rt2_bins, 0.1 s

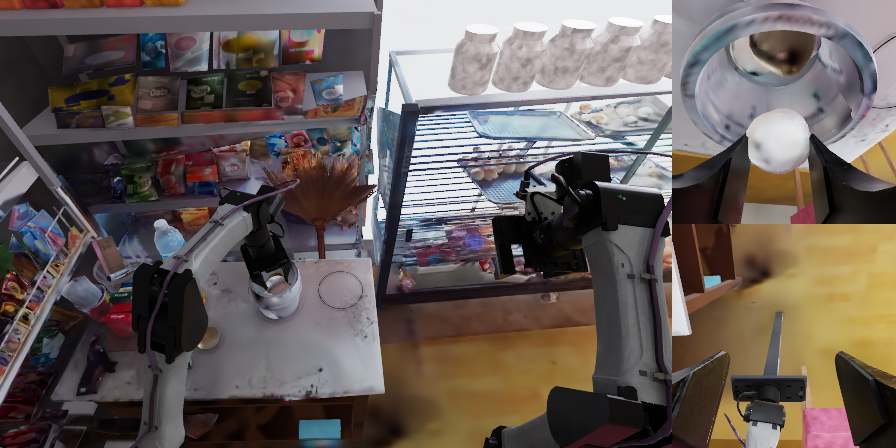R 271 -356 304, 45 1 -89, 0 -100 -1, 87. L 392 144 118, 10 -4 -99, 41 -91 8, 45. Camera -106 -11 825, 70 0 -71, -2 -100 -1

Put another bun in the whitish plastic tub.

0 128 128 128 128 128 128 0 126 129 123 128 129 128 133
